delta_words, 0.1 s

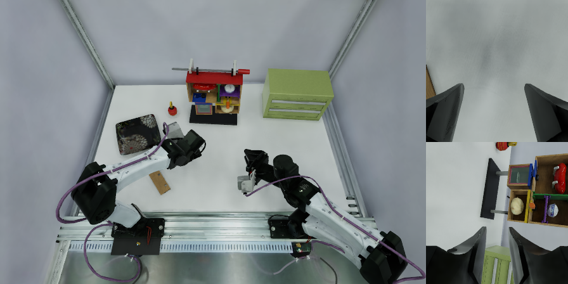R 115 773 401, -76 32 57, -11 -92 37, 31. L -132 852 445, -17 77 62, 91 -12 40, 81. Camera 951, -1 86 51, 100 1 0

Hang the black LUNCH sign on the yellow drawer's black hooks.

R left 19 up 3 near 14 tipaway 2 ccw 6 tipright 7 close 1 L left 45 down 17 near 40 tipnear 10 ccw 3 tipright 1 open 1
